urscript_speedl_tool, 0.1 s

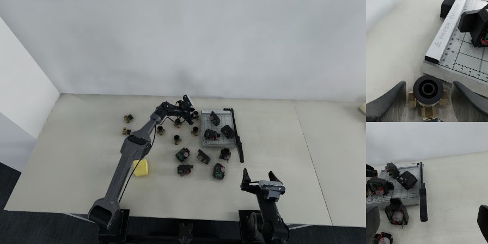R 302 787 262, 4 28 96, 99 13 -8, 99. L 65 926 657, 73 61 30, 38 0 -92, 45. Camera 937, 0 84 54, 100 0 0

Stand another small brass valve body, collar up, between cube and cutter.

speedl(in_tool([0.000, 0.000, 0.000, 0.00, 0.00, 0.00]), a=5) # right
rq_move(0) # right
speedl(in_tool([0.000, -0.035, -0.131, 0.03, -0.09, 0.03]), a=5) # left
rq_move(138) # left
